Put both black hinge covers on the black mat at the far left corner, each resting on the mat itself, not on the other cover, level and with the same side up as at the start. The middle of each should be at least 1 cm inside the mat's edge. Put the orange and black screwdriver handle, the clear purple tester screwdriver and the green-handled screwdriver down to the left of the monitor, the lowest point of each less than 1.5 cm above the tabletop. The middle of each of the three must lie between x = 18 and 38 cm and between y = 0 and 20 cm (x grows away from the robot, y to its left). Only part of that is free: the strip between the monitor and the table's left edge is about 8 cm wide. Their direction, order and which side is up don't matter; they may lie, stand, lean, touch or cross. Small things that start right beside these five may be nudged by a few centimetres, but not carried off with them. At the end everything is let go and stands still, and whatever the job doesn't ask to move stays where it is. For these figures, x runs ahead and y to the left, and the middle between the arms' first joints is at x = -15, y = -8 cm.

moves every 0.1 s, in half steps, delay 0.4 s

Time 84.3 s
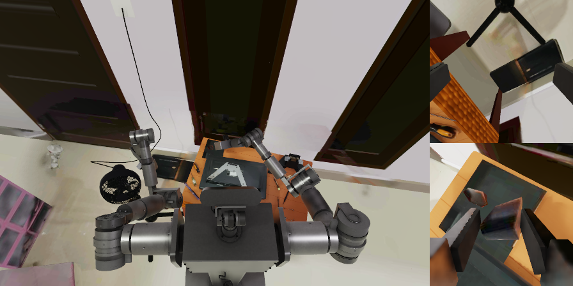C557 R503829457462581545591524534032e589786370 L405819412502600499426502568080e428794358

R495526503e486510485
R495526503e484512484
R492526499
R494522500
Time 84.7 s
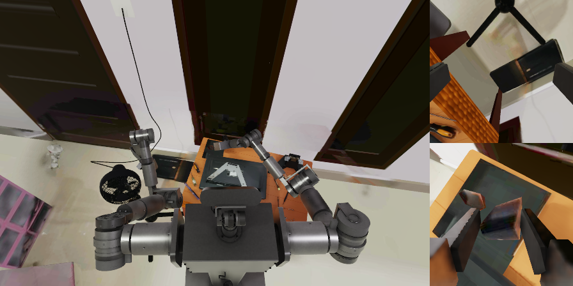C557 R502833458462581545591523534032e588786369 L405819412502600499426502568080e428794358

R496520501
R497516501
R499512502
R500506500499500502514
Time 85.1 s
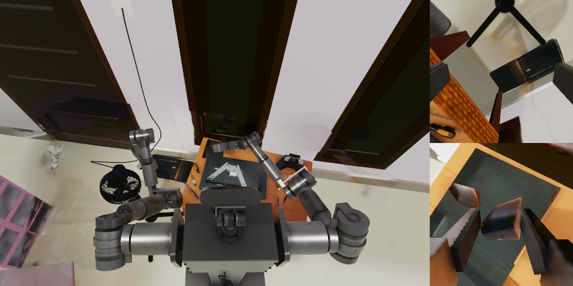C557 R501838459462581545591523534032e585787368 L405819412502600499426502568080e428794358

R500502500499500502511
hold
hold
hold
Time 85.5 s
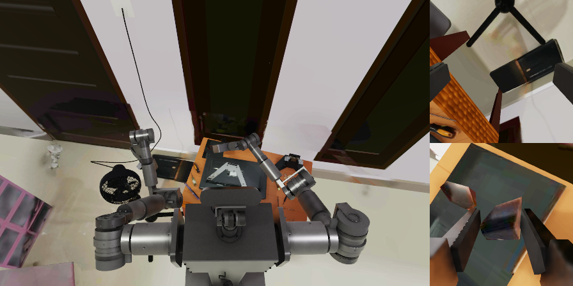C557 R501840459462581545591523534040e585787367 L405819412502600499426502568080e428794358

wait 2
R504492495
R508482490
R510478489
R513478487
R513478487500500500507
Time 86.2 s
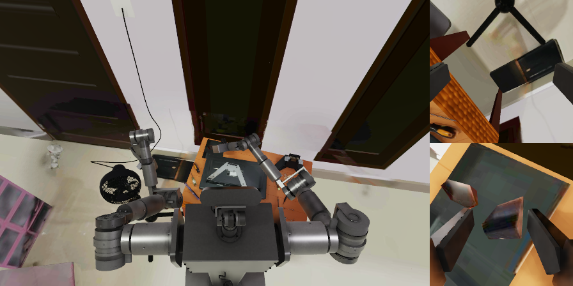C557 R501840459462581545591524534043e585788367 L405819412502600499426502568080e428794358

R510476489502500501507
R510476491
R510476491
R509474492e499502497
